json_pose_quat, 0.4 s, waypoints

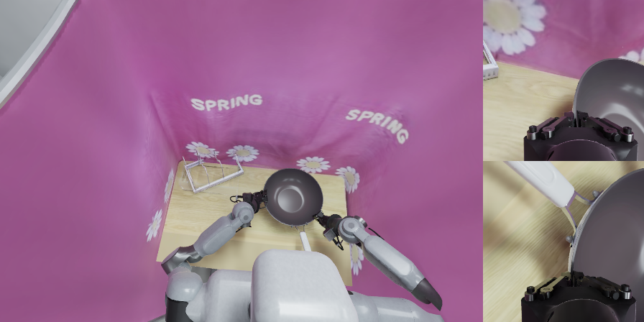R 378 -297 136, 38 20 -91, 62 67 40, 5. L 506 -50 135, 66 -38 -65, -12 -90 41, 7. Camera 64 57 1346, 45 3 -89, 6 -100 0
{"right": {"position": [0.378, -0.297, 0.136], "rotation": [0.140, 0.371, 0.903, 0.166], "gripper": 0.005}, "left": {"position": [0.506, -0.050, 0.135], "rotation": [0.218, 0.907, 0.019, 0.358], "gripper": 0.007}}

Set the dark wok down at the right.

{"right": {"position": [0.390, -0.389, 0.121], "rotation": [0.158, 0.485, 0.848, 0.145], "gripper": 0.000}, "left": {"position": [0.577, -0.184, 0.119], "rotation": [0.264, 0.902, -0.097, 0.327], "gripper": 0.000}}
